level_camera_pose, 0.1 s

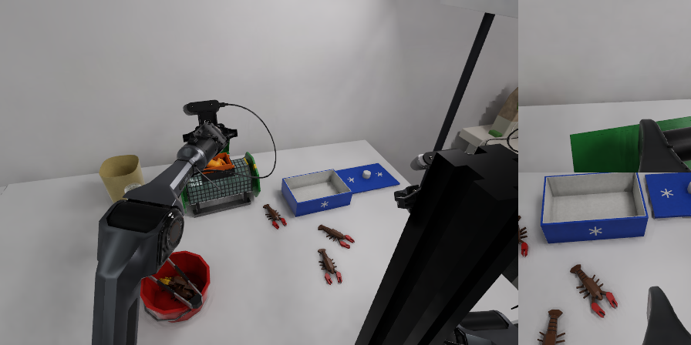R 315 406 460, -18 60 78, 97 0 23, 34. L -137 407 725, -14 43 89, 99 -2 17, 26. Camera 650, 0 60 80, 100 0 0
R579602365482560578597500523034 L466602431486543589599498517026

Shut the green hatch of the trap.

R579602365482560578597500523033 L468606422487553584599499516020
